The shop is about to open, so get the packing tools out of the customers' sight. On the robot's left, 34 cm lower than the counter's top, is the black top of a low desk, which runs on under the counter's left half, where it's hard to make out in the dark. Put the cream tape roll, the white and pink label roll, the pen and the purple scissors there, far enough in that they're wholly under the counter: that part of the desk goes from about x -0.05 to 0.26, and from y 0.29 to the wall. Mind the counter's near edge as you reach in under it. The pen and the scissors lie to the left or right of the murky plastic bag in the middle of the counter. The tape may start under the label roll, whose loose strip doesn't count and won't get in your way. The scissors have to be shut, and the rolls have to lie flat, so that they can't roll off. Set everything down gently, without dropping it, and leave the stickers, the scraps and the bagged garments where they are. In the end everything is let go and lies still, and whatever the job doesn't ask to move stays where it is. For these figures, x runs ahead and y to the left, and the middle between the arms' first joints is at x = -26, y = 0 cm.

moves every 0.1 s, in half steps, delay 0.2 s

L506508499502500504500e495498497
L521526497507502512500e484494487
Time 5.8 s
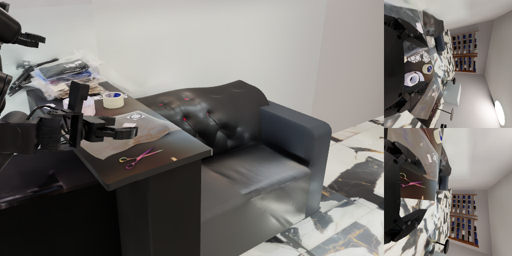C524 R455613507566526570573499431103e342634447 L342583660595528509510498401103e264623612

L542552487511508519500e469488478
L558574473514512523500e456480464
L569590457514516523500e446472455
L573594435511518519500e439462451
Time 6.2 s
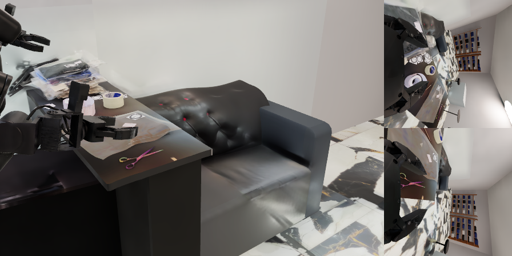C524 R455613507566526570573499431103e342634447 L350590658592537509506508401103e259620608

L572592415506520513500e437454450
L562580404499518504500e442448450
L551564404493512500500e447446453
L537548414488508497500e456450462
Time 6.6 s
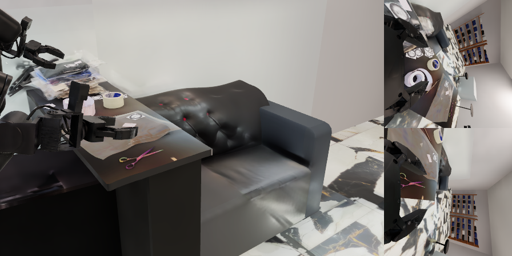C524 R455613507566526570573499431103e342634447 L366605644591542501493517402103e248613600

L525532433489504495500e468458472
L512522455489502498500e480472480
L503512478e491488492
L501504496
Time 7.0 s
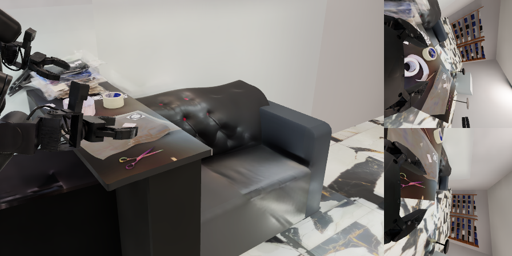C524 R455613507566526570573499431103e342634447 L372611631592539495491510401103e242606594

hold
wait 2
L503508499e496490499
L506530506497494501500e484466502
L506560513493488503500e474438507
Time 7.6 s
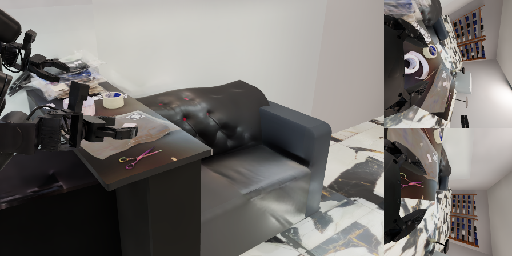C524 R455613507566526570573499431103e342634447 L372612630592539495490510401103e240602594

L496590509488486507500e470418514
L483606504485484509500e475412517
L473602497483482511500e482420517
L474574493487488508500e490446512
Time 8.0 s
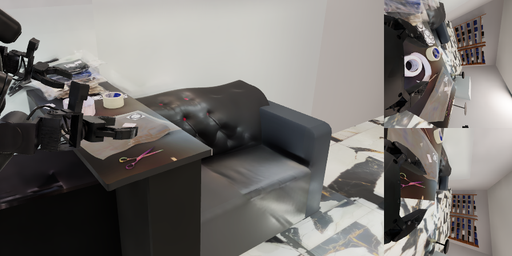C524 R455613507566526570573499431103e342634447 L373624634592539504502505400103e236592596

L485538490494496506500e497474505
L493514496
hold
hold
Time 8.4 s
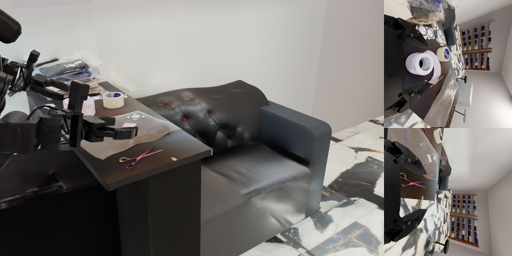C524 R455613507566526570573499431103e342634447 L370634633590542507508500400103e234584598

hold
L506510499
L512520500
L515524503
L517524504
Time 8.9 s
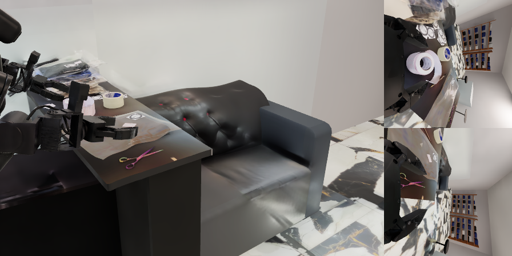C524 R455613507566526570573499431103e342634447 L370635633590543507508500400103e235584598

L517526504
L512518503
L511516502
L512520503
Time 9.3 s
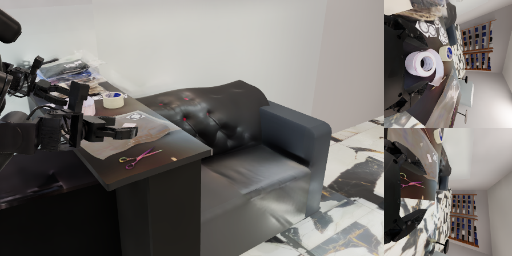C524 R455613507566526570573499431103e342634447 L373641633590543507507500400103e237588603

L515522503e511508527
L515520503e511508527
L512520500
L509518504
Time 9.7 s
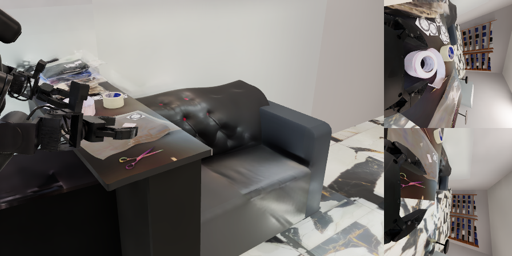C524 R455613507566526570573499431103e342634447 L375645634590543507508500400103e238590607

L509514504
L505506503500500500468
L503500502500500500468
L502500501500500500473
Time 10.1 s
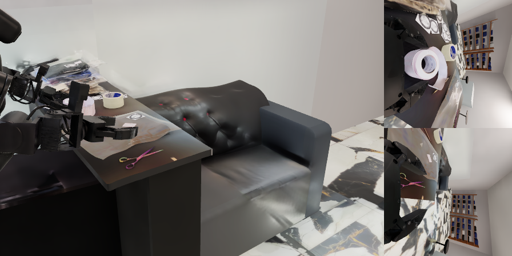C524 R455613507566526570573499431103e342634447 L377648634590543507507500400101e240591609

L502500501500500500484
L501500503500500500484
L501500503500500500484
L499488502
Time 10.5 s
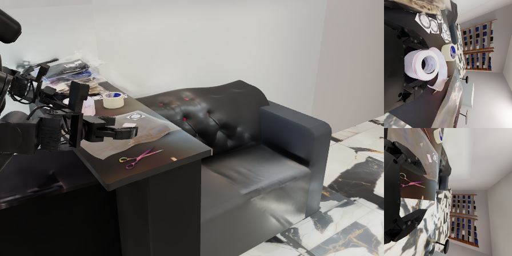C524 R455613507566526570573499431103e342634447 L377648634590543506507500400088e240591609

L500476500
L501466498
L500466500
L499466502
L500478500
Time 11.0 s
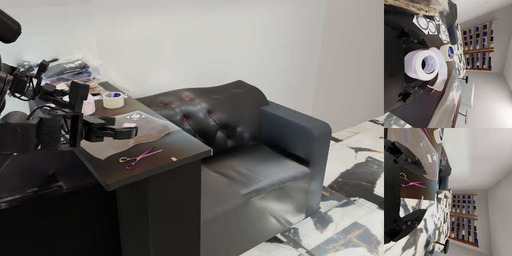C524 R455613507566526570573499431103e342634447 L377643634590543506507500400088e239590609

L500490500
hold
hold
L492500495498500499490e495496490
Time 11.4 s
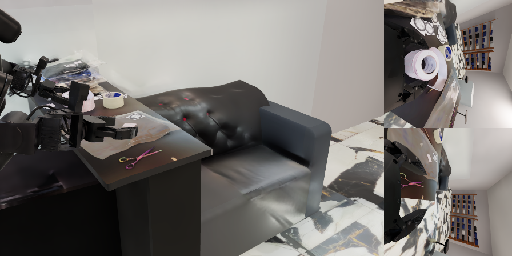C524 R455613507566526570573499431103e342634447 L377640634590543506507500400088e238588607

L472504484491498496490e482486465
L444506473484494492490e470468433
L414508463481488492490e462444401
L390504460480484494490e464418379
L380490457483482494490e476396368
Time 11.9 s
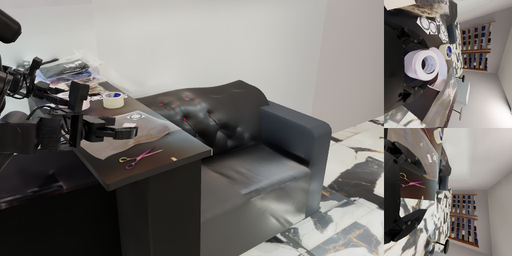C524 R455613507566526570573499431103e342634447 L370640630592539505509493401088e235584599

L373476460489482495490e495380365
L376464462496482499490e516370372
L389454468502484504490e534372386
L410454470506488506490e545388405
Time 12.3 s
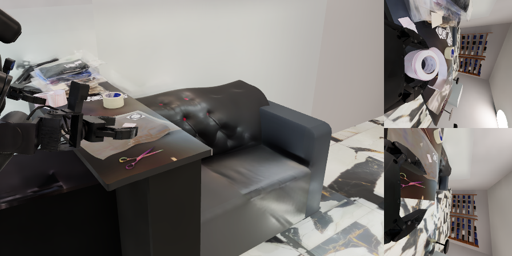C524 R455613507566526570573499431103e342634447 L345633621594532513519483403088e233562572

L433460475508492505490e543414430
L460476484507494504490e532448459
L483494494e514476483
L495500497
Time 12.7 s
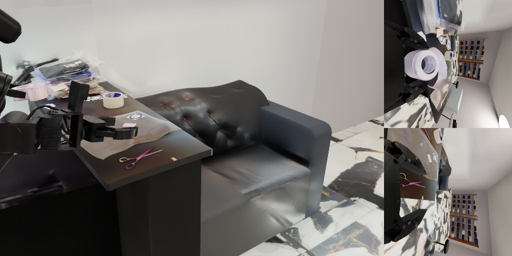C524 R455613507566526570573499431103e342634447 L332625616592534520525489404088e239546558

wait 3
L498502503e499500502
L490512512500496500490e494512501
L479528525502492501490e488530500
L472544536503490499490e484552499
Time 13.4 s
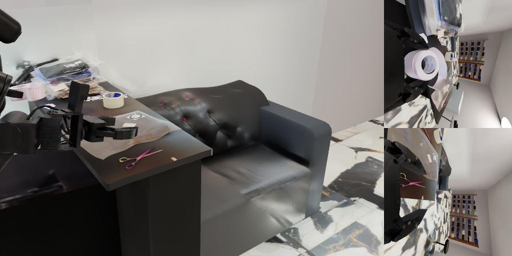C524 R455613507566526570573499431103e342634447 L330626617591535521526489404088e239546556

L466560545503486499490e480572501
L464574555504484498490e479586503
L463588560504482498490e481602507
L465600568503480499490e486614510
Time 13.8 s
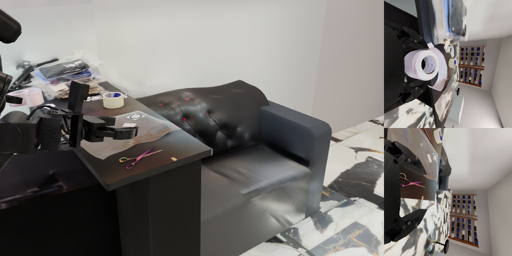C524 R455613507566526570573499431103e342634447 L322637626589535531536491407088e237557556

L472612572501478498490e496624514
L480622575502478497490e505634522
L493630577501478498490e516640530
L507632581501480498490e528640537
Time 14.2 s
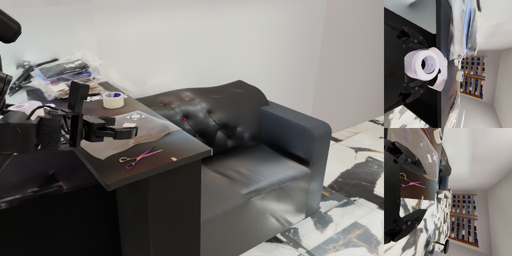C524 R455613507566526570573499431103e342634447 L314661639582535545550493414088e236580559

L522634584499482497490e542640546
L534634587498482499490e554636552
L550626588500482500490e567628558
L563618591500484500490e577620565
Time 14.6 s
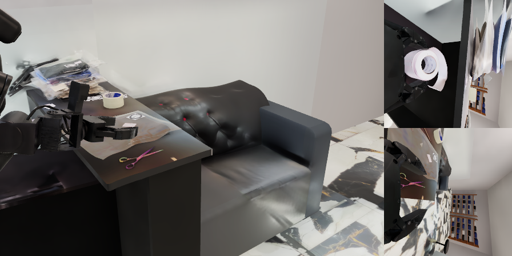C524 R455613507566526570573499431103e342634447 L315689655574537556562492422088e243606567

L574608591499486502490e587606568
L581594596501486503490e593594573
L584576595502488501490e597578575
L583562592502490501490e597564575
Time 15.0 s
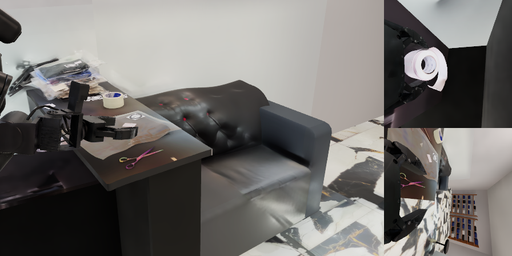C524 R455613507566526570573499431103e342634447 L325713672566540564571494430088e258627579

L581546591502490504490e594548571
L578532589502490504490e591536566
L570520584502492504490e584524562
L559512574502492504490e575516556
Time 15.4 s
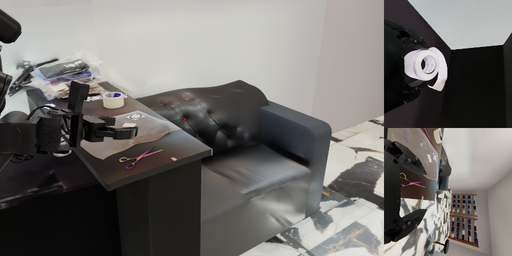C524 R455613507566526570573499431103e342634447 L337725686560542568576496435088e274637590

L551504564503492502490e564508549
L540500552503494502490e553504539
L530494541e538500530
L517492528e521500519
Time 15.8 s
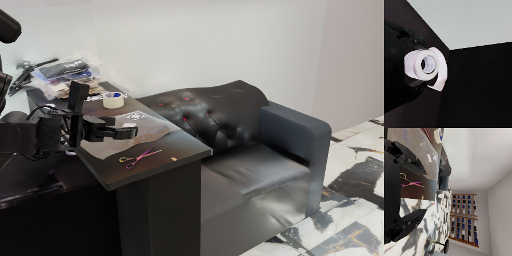C524 R455613507566526570573499431103e342634447 L348729700554543572580499440088e288640600

L509494515e509500508
L503496507
L499496504
L499496504
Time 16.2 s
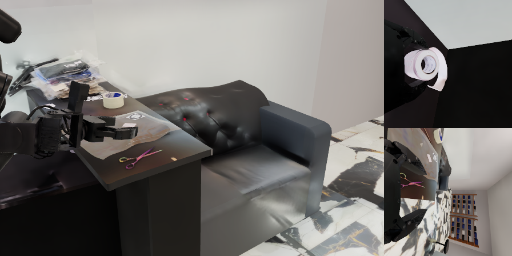C524 R455613507566526570573499431103e342634447 L350728702554543572580499440088e292640603

L499496504
L499496504
L501498503
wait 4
L499510502
L499522502
L502526501
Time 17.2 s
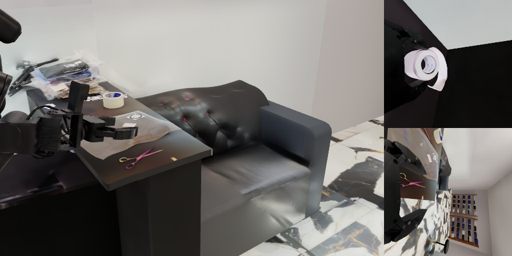C524 R455613507566526570573499431103e342634447 L350728703554542573580500440088e294640604

L508520498
L510514499
L509508501500498500515e529496514
L506504502500498500515
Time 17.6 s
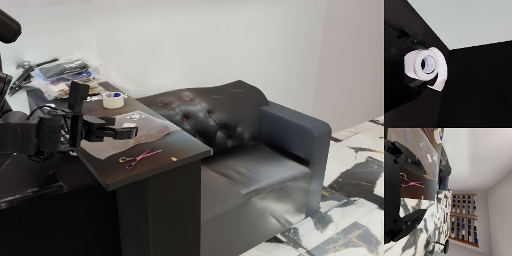C524 R455613507566526570573499431103e342634447 L349732703554543572580500440088e303640609

L500502500499496497513
L501506496498500499506e493502496
L503508492e492502495
L499506494
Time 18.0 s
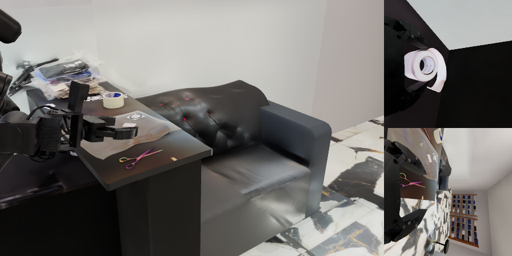C524 R455613507566526570573499431103e342634447 L350732704554542573580500441103e307639611

L496504495
L499502497
L497494491
L492488483
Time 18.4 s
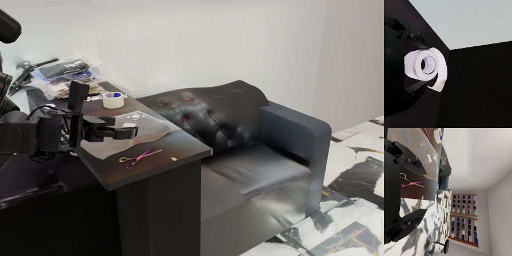C524 R455613507566526570573499431103e342634447 L350732703553543573581500441103e304640609

L478486476e396506451
L474484471e409494472
L480490468501508506500
L478482479
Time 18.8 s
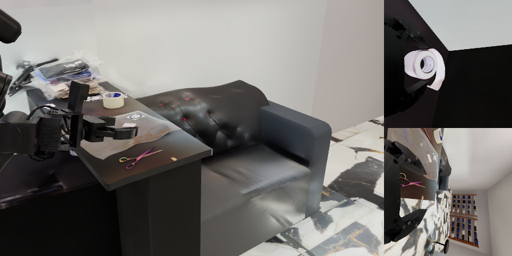C524 R455613507566526570573499431103e342634447 L349730701553542574582498443103e294641602

L477480485
L475480486
L480484494
L484492502
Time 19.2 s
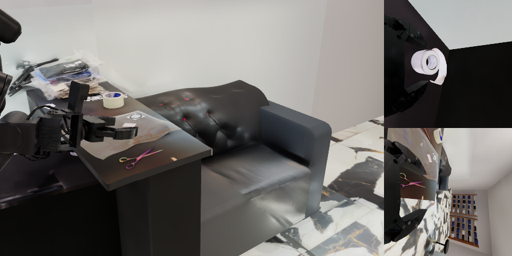C524 R455613507566526570573499431103e342634447 L347727695554543572580498441103e284640598

L490494508
L493494510
L493492510
L493492510
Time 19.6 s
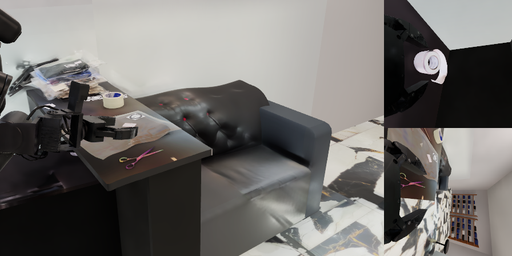C524 R455613507566526570573499431103e342634447 L345726694554543572580499440103e281639597

L496496507
L498498503
hold
hold
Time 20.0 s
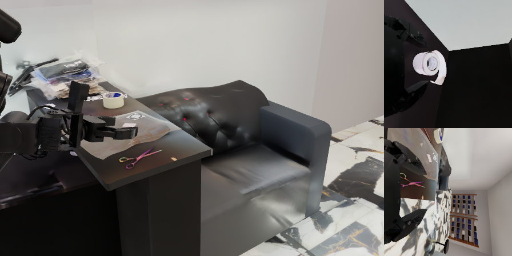C524 R455613507566526570573499431103e342634447 L345725695554542573580499441103e281639597

hold
L498498499e494498498
L492494490e484496492
L483490475500504500500e469492482
L473484461498508499500e454486472
L463478450498510499500e439478465
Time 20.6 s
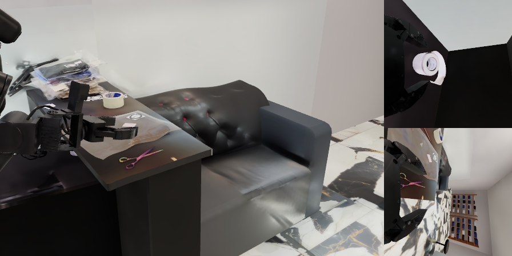C524 R455613507566526570573499431103e342634447 L344723694555542572580500440103e277637595

L457468438499510497500e429468459
L453458426498512496500e421458453
L451446418497514498500e414446449
L451434411497514498500e411432449
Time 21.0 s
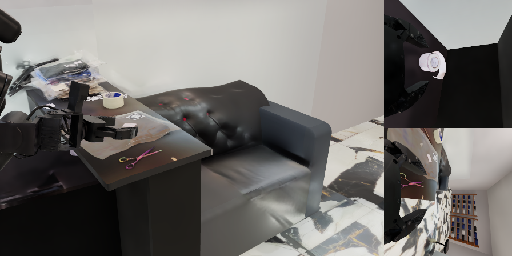C524 R455613507566526570573499431103e342634447 L338717685561541568575498434103e267633589

L454424406497516498500e413420450
L460412400495518497500e416408453
L466402399495518497500e422396454
L477394397495520497500e431386460
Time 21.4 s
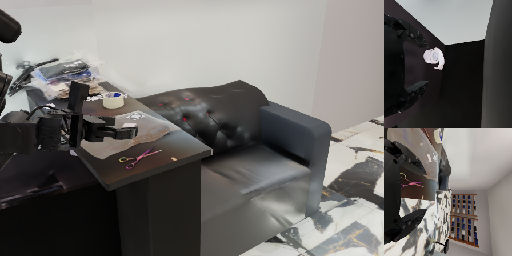C524 R455613507566526570573499431103e342634447 L331699666570539559566494425103e248616579

L488388394493520496500e439380465
L497386395492520497500e450374470
L504386398491520496500e463374476
L513390403491520496500e473376483
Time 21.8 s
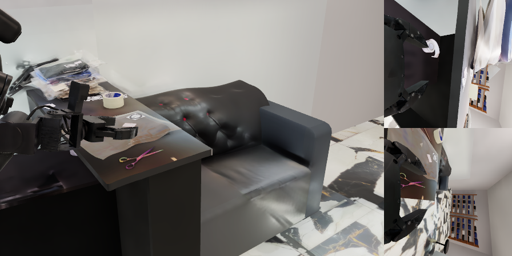C524 R455613507566526570573499431103e342634447 L330676645580538546554489416103e236595573

L518396409491518496500e483382489
L524402415489516498500e493388493
L528412425489514498500e499400497
L524424437489514498500e504416501
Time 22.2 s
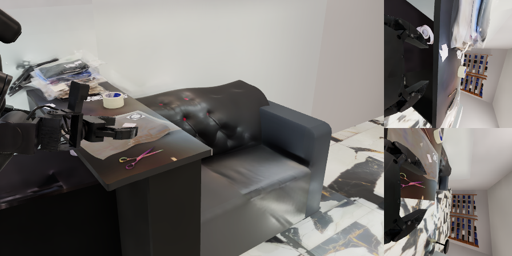C524 R455613507566526570573499431103e342634447 L335654627587538533541482411103e232573570

L521440449492510497500e506432502
L516458465494506498500e506450502
L510474478e504470501
L504488491e503486499
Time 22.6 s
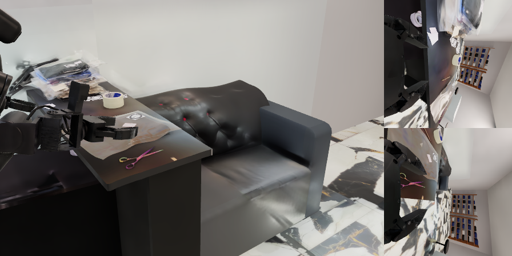C524 R455613507566526570573499431103e342634447 L340642616590537524534476409103e232559570

hold
hold
hold
hold
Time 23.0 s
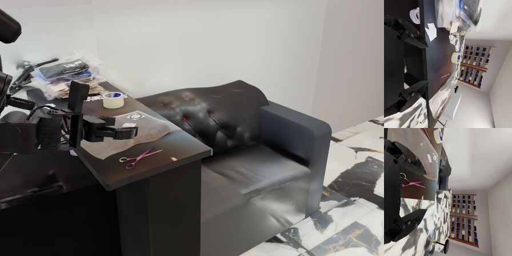C524 R455613507566526570573499431103e342634447 L341640615590538523533476409103e232557572

hold
L505502508e498506511
L522506521498502499500e493522533
L549508539e490544567
L579504554500506500500e492564597
L607494555503510499500e501576623
L629476551507514497500e516580640
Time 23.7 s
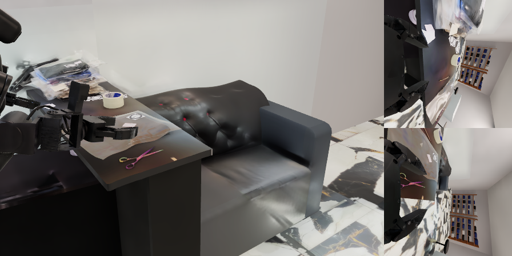C524 R455613507566526570573499431103e342634447 L346643622589539523535474410103e232562580

L644458539510518499500e537576648
L648440522514522500500e554564648
L642424506520522499500e569548640
L626420494523522501500e575530623
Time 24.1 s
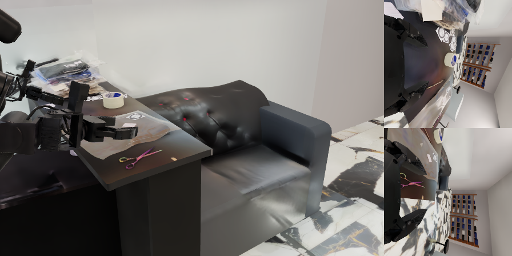C524 R455613507566526570573499431103e342634447 L373639633589541517528479406103e238576609

L602422483523520501500e573516600
L576430483520516499500e559504574
L546454485513510499500e538500544
L522478493506506499500e519500519
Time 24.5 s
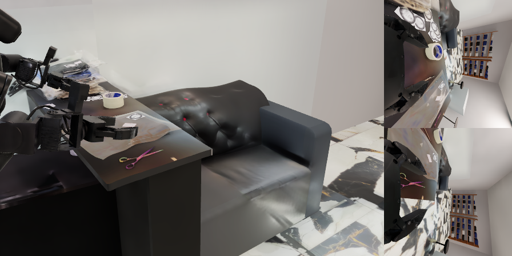C524 R455613507566526570573499431103e342634447 L393626631590541513517493402103e249581628

L508492495
hold
hold
hold
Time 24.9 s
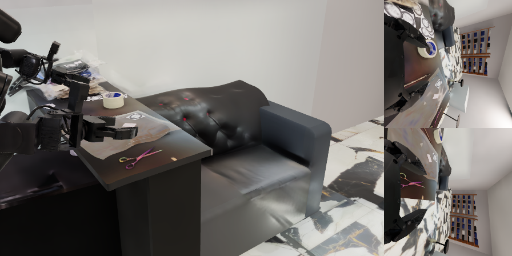C524 R455613507566526570573499431103e342634447 L395623630591540512515495401103e253581632

L507510512501500503500e511496512
L518536543501498513500e534486536
L534560577503496521500e565476561
L551564593504496524500e591470573
L564556589503494521500e602470571
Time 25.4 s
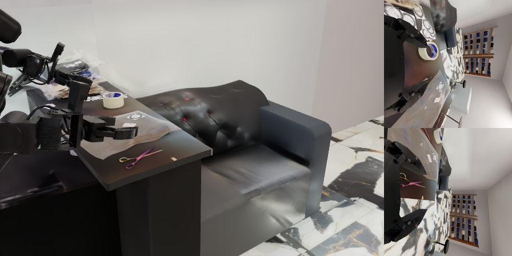C524 R455613507566526570573499431103e342634447 L398629639587547513517496402103e260579638

L565538573504496517500e597476556
L548524541501498510500e566486534
L520512513e529496514
L504508501
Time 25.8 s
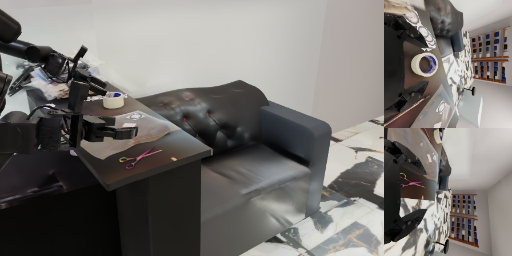C524 R455613507566526570573499431103e342634447 L410637654580557517521500402103e275574649

hold
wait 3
L504510501
L512520500
L516528498
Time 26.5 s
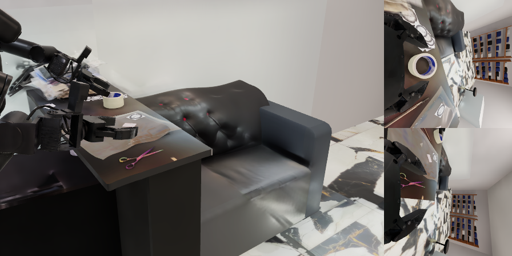C524 R455613507566526570573499431103e342634447 L411638654580557517521499402103e279574651

L514530497
L508522498
L508522498
L512520500
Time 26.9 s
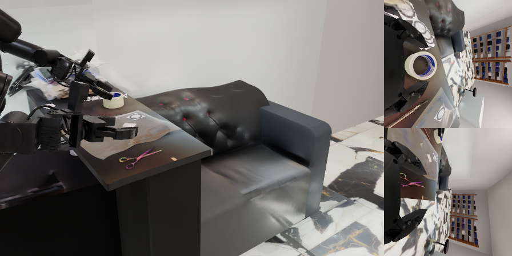C524 R455613507566526570573499431103e342634447 L414642654580557517521499402103e282574652

L511524498
L511522498
L508520498
L507518497
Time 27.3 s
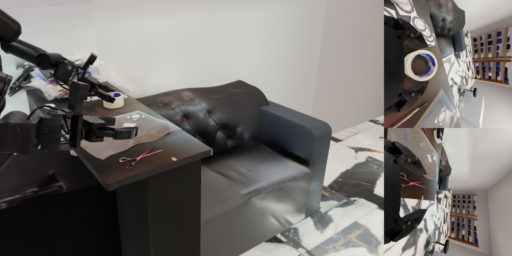C524 R455613507566526570573499431103e342634447 L416646654580557517521499402103e286575653

L503512499502500501471
L501506498502502501471
L500502500500502500475
L498502499500500500484
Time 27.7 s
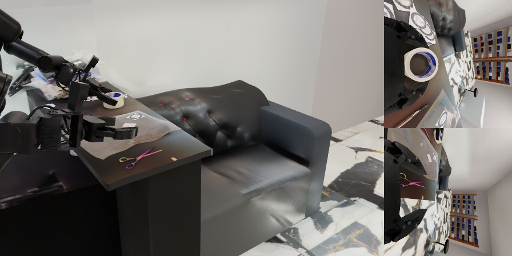C524 R455613507566526570573499431103e342634447 L417648654580557517521500402095e288575654

L498502499500500500484
L498502499499500502484
L498490499
L498476499
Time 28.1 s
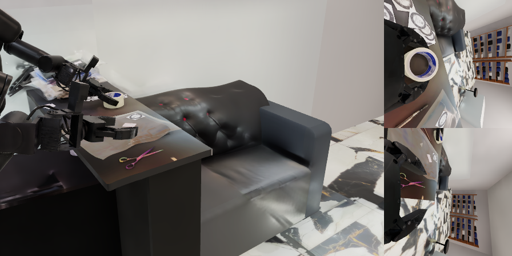C524 R455613507566526570573499431103e342634447 L417648654580557517521500402091e288575654

L500466500
L505460503
L505460503
L502472504
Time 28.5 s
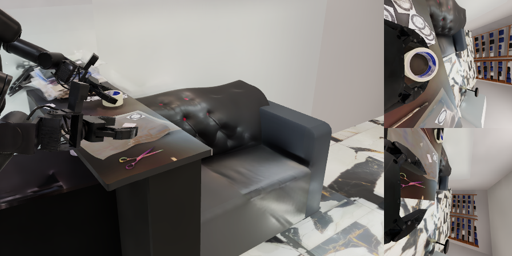C524 R455613507566526570573499431103e342634447 L417645653579559516520500402091e287574653

L504484505
L501494503
L501494503
L501494503
